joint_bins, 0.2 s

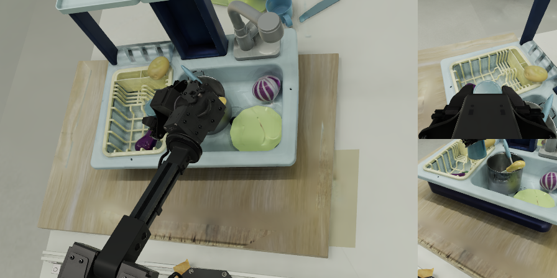R joints -14 -4 23 57 75 -105, 303 58 181, 26 76 -59, 95 -31 2, 36. Camera -2 -252 814, 35 30 -88, 11 -95 -28

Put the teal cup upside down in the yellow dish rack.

158 143 124 137 101 129 0
